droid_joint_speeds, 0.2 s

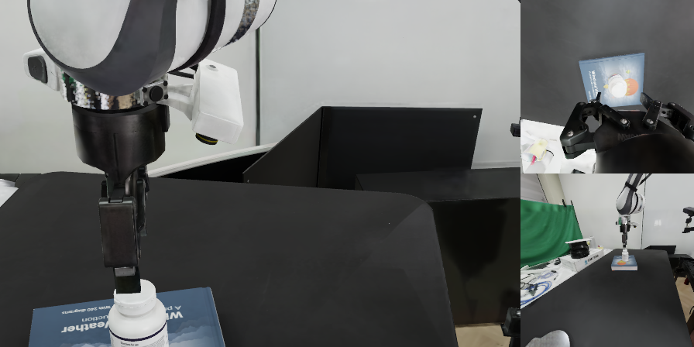R joints 3 21 -19 -120 10 141 -36, 562 -155 177, 1 -1 -100, -25 97 -1, 84. Camera 366 338 535, 14 -88 -45, -99 -15 0

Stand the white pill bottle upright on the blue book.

[0.00, 0.00, 0.00, 0.00, 0.00, 0.00, 0.00, 0.00]
